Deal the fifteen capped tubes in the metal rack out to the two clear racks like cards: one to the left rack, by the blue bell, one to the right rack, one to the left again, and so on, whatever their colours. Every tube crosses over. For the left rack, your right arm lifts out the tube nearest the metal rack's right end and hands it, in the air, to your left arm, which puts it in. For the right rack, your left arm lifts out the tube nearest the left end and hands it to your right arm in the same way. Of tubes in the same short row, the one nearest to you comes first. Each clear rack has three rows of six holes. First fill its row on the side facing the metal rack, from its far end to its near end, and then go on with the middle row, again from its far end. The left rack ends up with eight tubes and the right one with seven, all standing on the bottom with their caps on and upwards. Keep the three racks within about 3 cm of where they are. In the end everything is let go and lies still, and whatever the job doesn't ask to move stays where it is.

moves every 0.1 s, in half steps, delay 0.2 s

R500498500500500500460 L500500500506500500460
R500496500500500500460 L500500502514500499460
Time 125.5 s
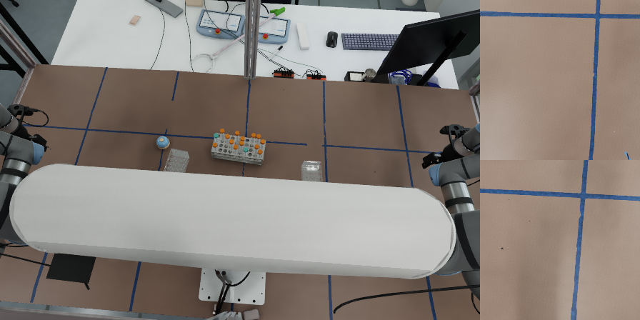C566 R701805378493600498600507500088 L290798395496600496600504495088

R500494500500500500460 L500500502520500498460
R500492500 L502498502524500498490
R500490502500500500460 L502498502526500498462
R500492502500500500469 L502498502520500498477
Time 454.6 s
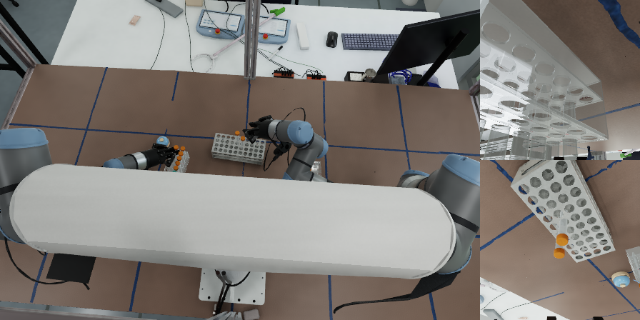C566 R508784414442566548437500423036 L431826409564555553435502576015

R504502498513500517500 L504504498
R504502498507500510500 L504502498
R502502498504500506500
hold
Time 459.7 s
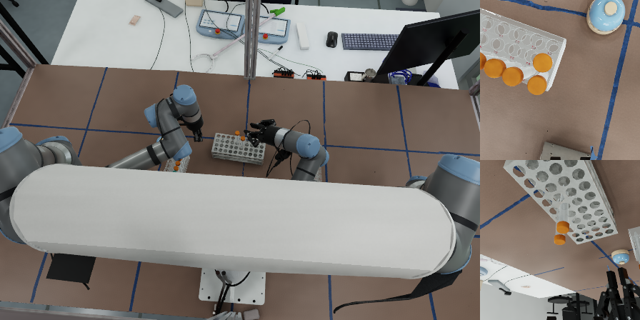C566 R509784413435554553437500423036 L463816421506600499491501600022

L715486532496530504500
L668484519498522504500
L611486510498516502500
L566492503500508502500
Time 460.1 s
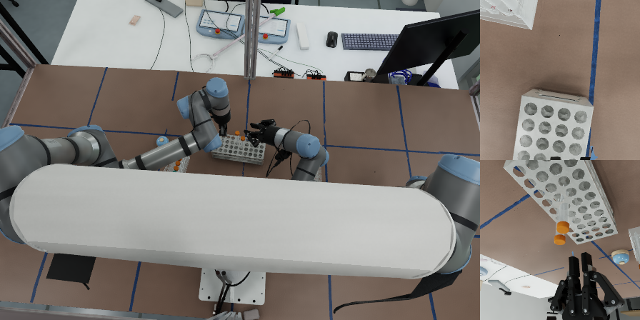C566 R509784413435554553437500423036 L491816427505600497504503600022

L534496499
L518498499
L508500497
L506500498
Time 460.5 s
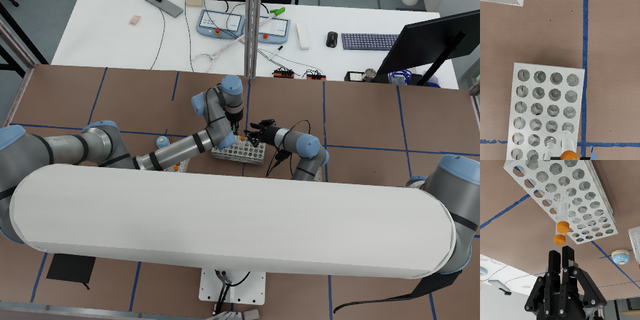C566 R509784413435554553437500423036 L498814428504600497508503600022

L504502498
hold
hold
hold
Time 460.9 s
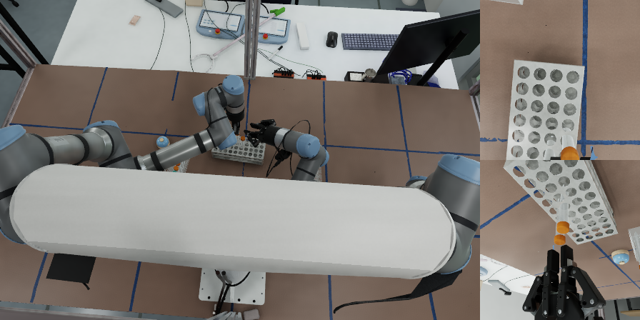C566 R509784413435554553437500423036 L499814427504600497508503600022

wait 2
L498504500500500500507
L498508500500500502507
L498512500500500502507
L498516500500500502507
L500516500
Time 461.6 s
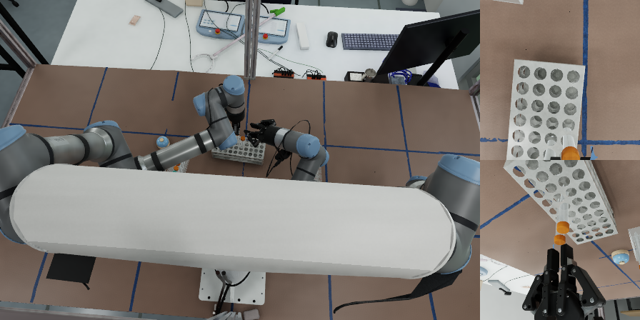C566 R509784413435554553437500423036 L499815427503600497508503600028

L502514500
L502512500
L502510500
L502510502
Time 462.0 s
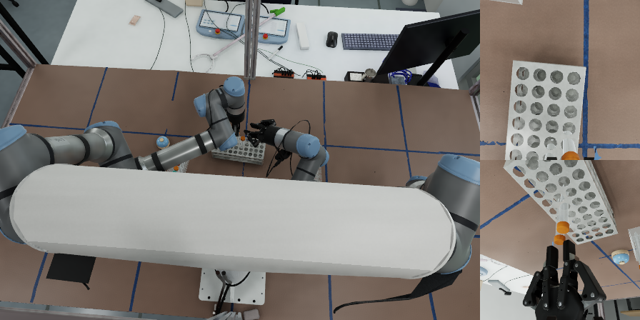C566 R509784413435554553437500423036 L499817427503600497508503600029

L502510502
L500508500
L500508500
L500508500
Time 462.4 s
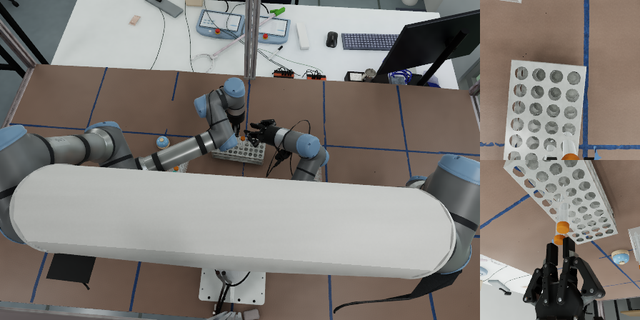C566 R509784413435554553437500423036 L499818427503600497508503600029

L500508500
L500510500
L500510500
L500510500
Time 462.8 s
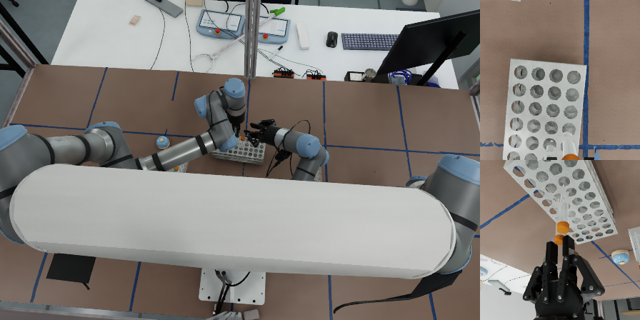C566 R509784413435554553437500423036 L499819427503600497508503600029

L498510500
L498510500
L498508500
L498506500
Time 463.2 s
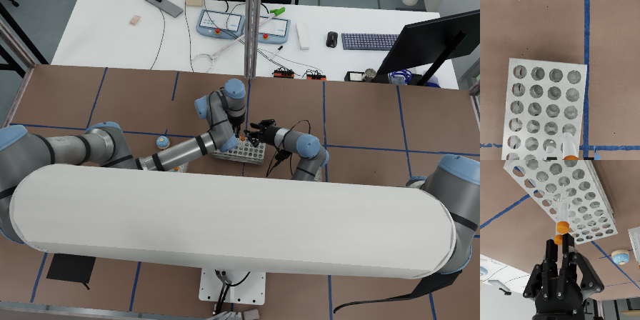C566 R509784413435554553437500423036 L499820427503600497508503600029

L498504500
L498504500
L498502500
hold
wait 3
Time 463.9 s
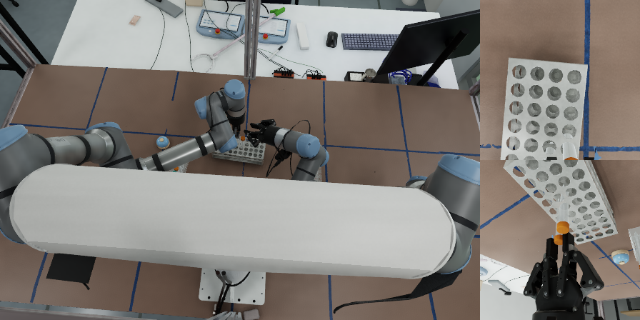C566 R509784413435554553437500423036 L499821427503600497508503600029

L500500500500502500471
L500500500500502500471
L500496502500502500471
L502494502
L504482502500500500480
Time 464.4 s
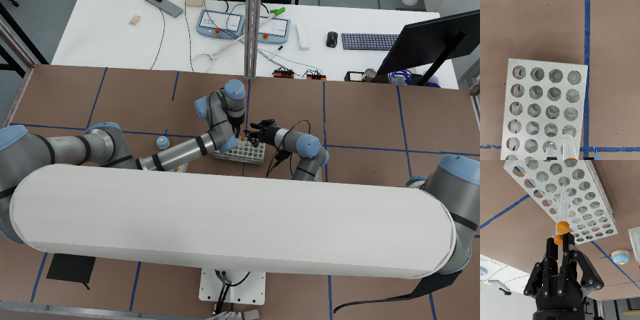C566 R509784413435554553437500423036 L499821427503600497508503600021

L504472504500500500480
L506460504500500502480
L506450504
L506448502502500502490
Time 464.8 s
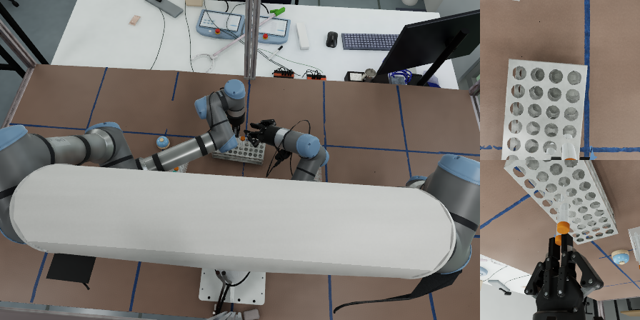C566 R509784413435554553437500423036 L499819427502600497509503600021

L504446502
L504446502504500502490
L504446502
L504446502504500502490
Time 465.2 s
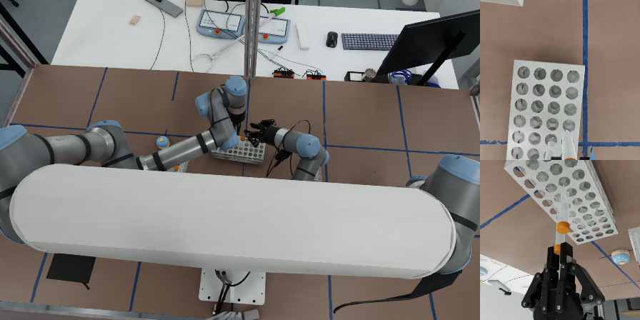C566 R509784413435554553437500423036 L499814427501600497509503600021

L504446502
L504446502
L504446502
L502446502
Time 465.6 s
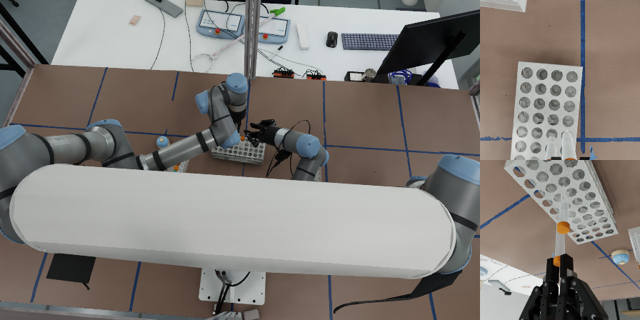C566 R509784413435554553437500423036 L500808427500600499509501600021

L502446502
L502446502
L502446502
L504456502
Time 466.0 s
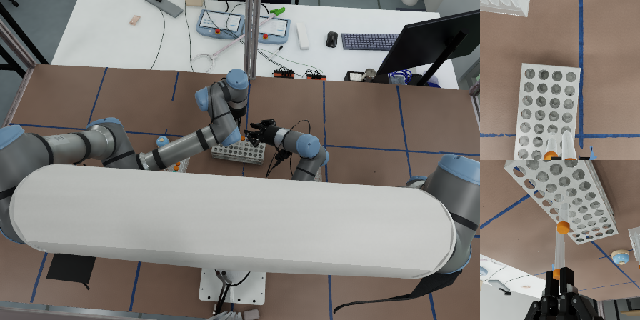C566 R509784413435554553437500423036 L500803427500600499509501600021

L504468502
L504478502
L502486502
L502490502
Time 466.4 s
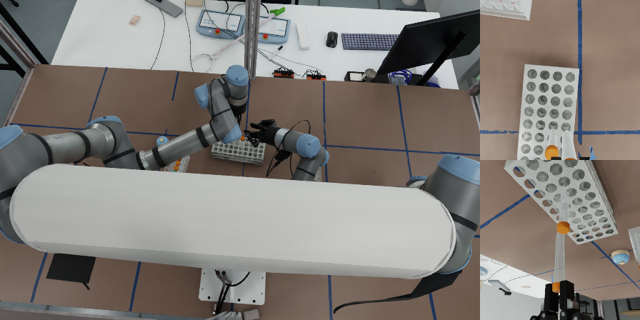C566 R509784413435554553437500423036 L500799427500600499509501600021

L502492502
L502494502
hold
hold
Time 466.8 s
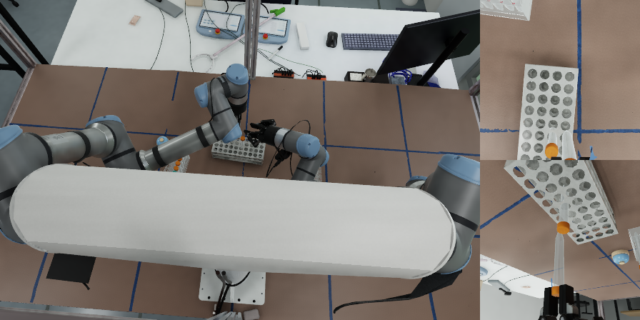C566 R509784413435554553437500423036 L500797427500600499509501600021

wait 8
L502498496502504500490
L507482489502514500490
L515460481502530500490
L524434468500546500490
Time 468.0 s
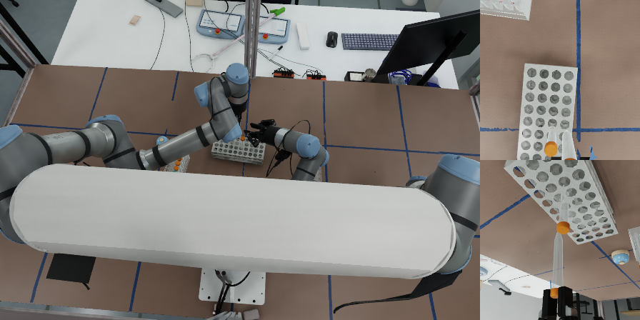C566 R509784413435554553437500423036 L500797427501600500509500600021

L531412458500562500490
L534396451500572500490
L534390445500578500490
L532392445500576500490
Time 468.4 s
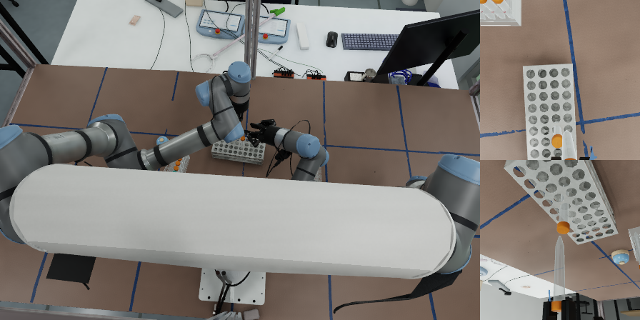C566 R509784413435554553437500423036 L503789424500600500529500596021

L526404450500568500490
L519426460500552500490
L512450473500536500490
L507470483500522500490
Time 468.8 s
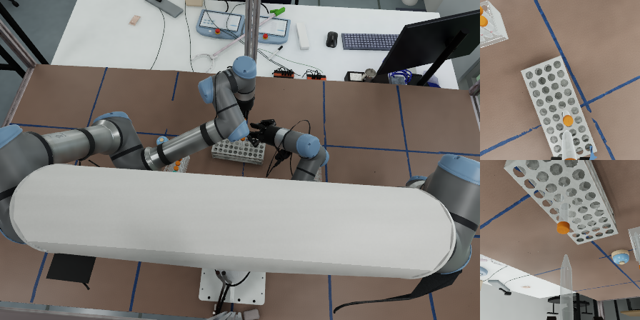C566 R509784413435554553437500423036 L506777418500600499557500583021

L505482490500512500490
L504490494
L502494496
L502496496
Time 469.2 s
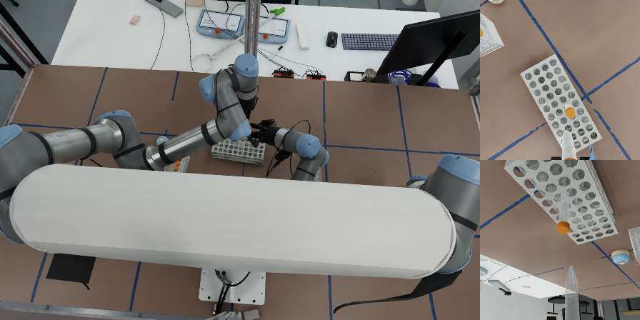C566 R509784413435554553437500423036 L507773416500600499564500577021

L502496496
hold
hold
hold
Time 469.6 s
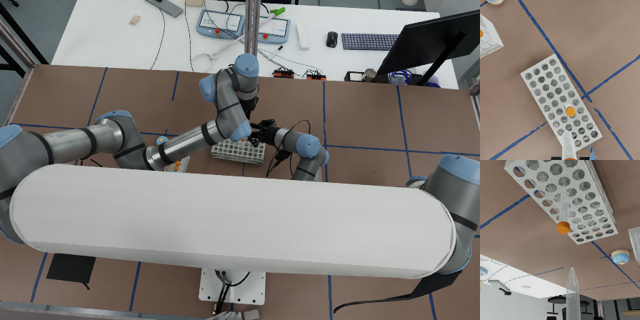C566 R509784413435554553437500423036 L507773416500600499564500577021

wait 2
R494490504
R489480509
R483470511498500498500
R479462516
R481464515
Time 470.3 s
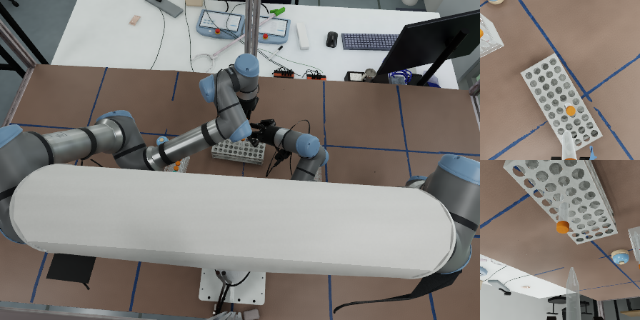C566 R508784414435554553437500423036 L507773416500600499564500577021

R487472511
R491480509
R494488504
R498492502
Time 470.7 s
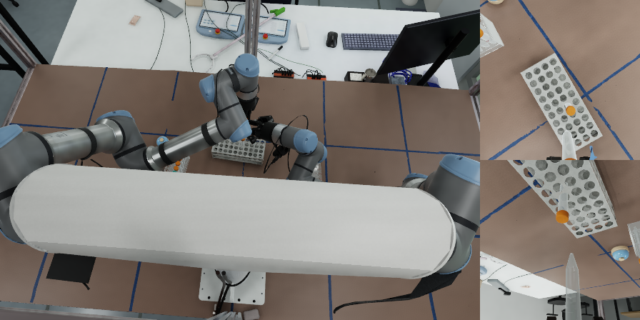C566 R506780415435555553437500423036 L507773416500600500564500577021

R498494502
R500494502
R500494502
R500496502
hold
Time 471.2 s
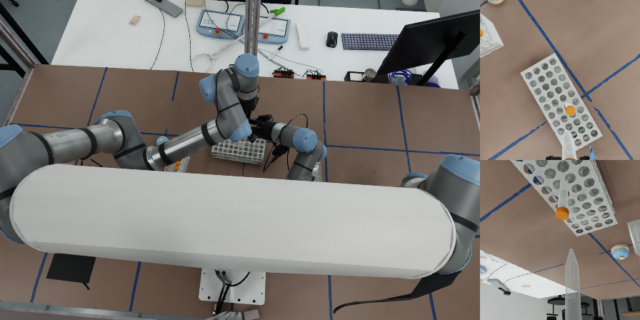C566 R506779415435555553437500423036 L507773416500600500564500577021

hold
hold
hold
R500502498500500500464
R500502498500500500464
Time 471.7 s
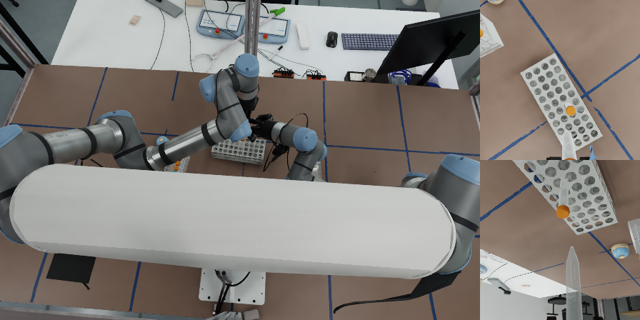C566 R506779416435555553437500423036 L507773416500600499564500577021

R500502498500500500464
hold
R500502498500500500473
R500502498500500500486
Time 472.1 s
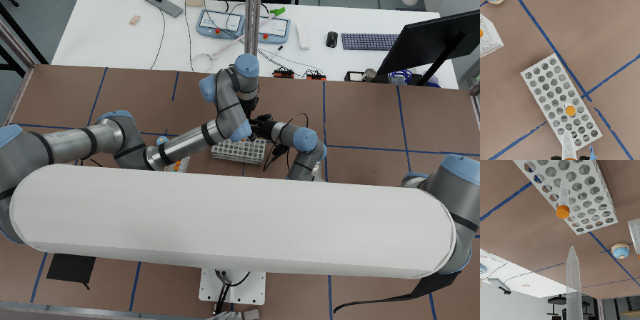C566 R506779416435555553437500423015 L507773416500600500564500577021

R500502498500500500486
R500502500500500500486
L500500502500500500515
L500500502500500500515
L496490504500500500515
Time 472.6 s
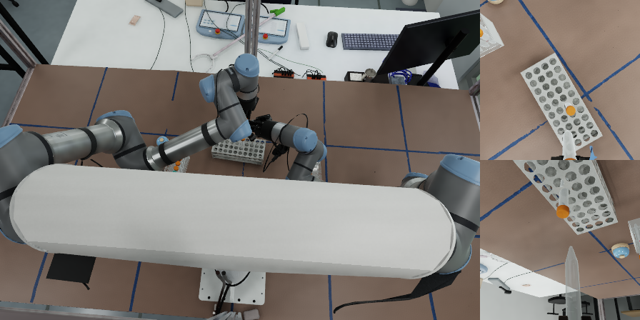C566 R506779416435555553436500423015 L507773416500600499564500577021

L494478504500500500515
L494478504500500500511
L498480502
L502484500
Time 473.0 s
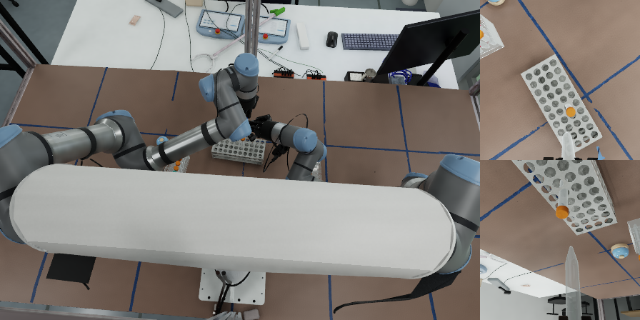C566 R506779415435555553437500423015 L506772416500600499564501577036

L504488500
L504492498
L504492498
L504494498
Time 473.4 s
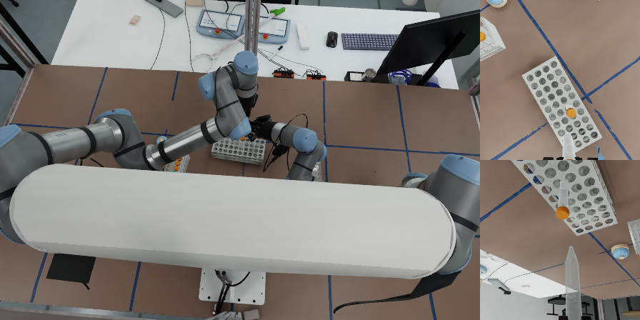C566 R506779416435555553436500423015 L506771416500600499564501577036

L502496498
hold
hold
hold
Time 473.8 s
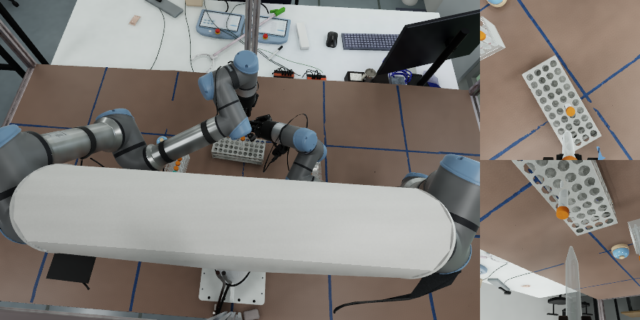C566 R506779416435555553436500423015 L506770416500600499564500577036

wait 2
R512506497
R546522493500504500490
R597546483500510500490
R656568470498516500490
R711584456498522500490
R756588438498524500490
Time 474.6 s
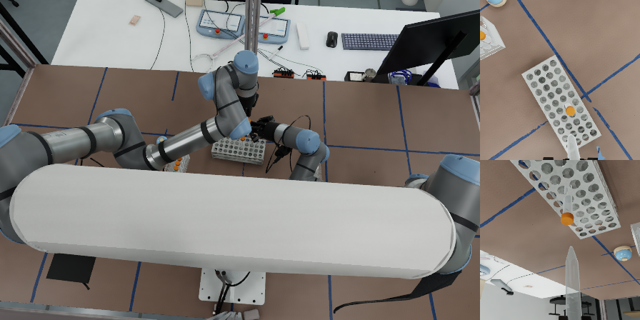C566 R513782415437555555434500424015 L507770416500600499564500577036

R708566446500520500490
R726554437500522500490
R733540428500522500490
R747526419500524500490
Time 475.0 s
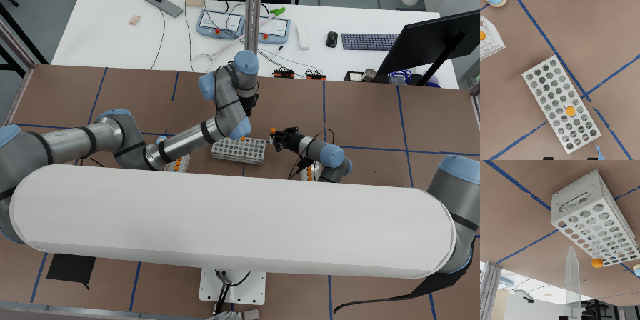C566 R541792409442555560428500431015 L506770416500600499564500577036

R694516435500518500490
R682504436500518500490
R654496442500514500490
R623492453500512500490
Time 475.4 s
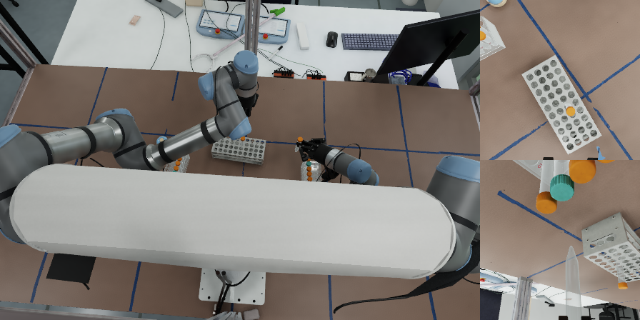C566 R567795401448555565422500438015 L506770416500600499564500577036

R586494465500508500490
R550496476
R527498486
R511498491
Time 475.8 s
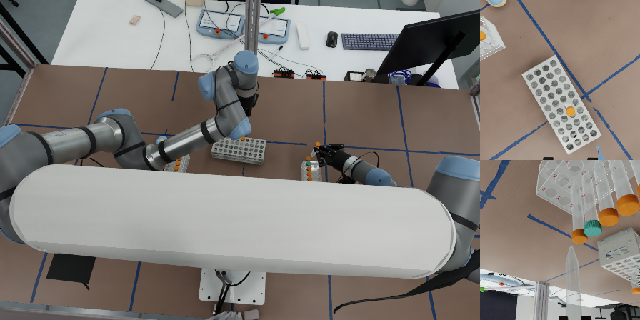C566 R581794396451555568419500442015 L506770416500600499564500577036

R506500494
R502500496
hold
hold
